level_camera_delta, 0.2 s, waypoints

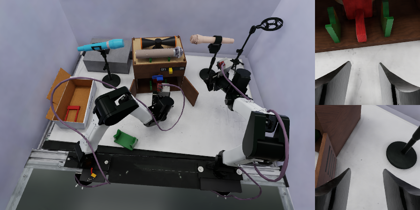R 283 670 590, -42 24 87, 88 -10 46, 46. L 32 808 572, 0 20 98, 100 5 -1, 38. Camera 849, 2 85 53, 100 -2 0

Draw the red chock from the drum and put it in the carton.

R501501499500500500501 L500500530501494498499
